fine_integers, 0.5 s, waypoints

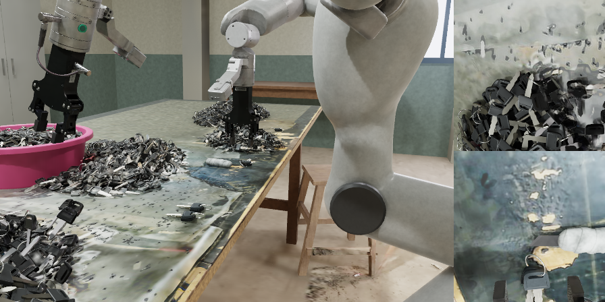R 298 -133 80, 1 0 -100, 100 -9 1, 43. L 461 354 178, 38 -1 -93, -91 19 -37, 36. Camera -18 879 294, 32 -92 -23, -94 -33 1
29801,-13290,7979,23155,21220,124,4311,46146,35364,17793,-17990,21807,-3586,3566

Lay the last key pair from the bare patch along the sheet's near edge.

29629,-16895,6572,23870,20429,68,4332,46148,35352,17789,-17991,21807,-3588,3595
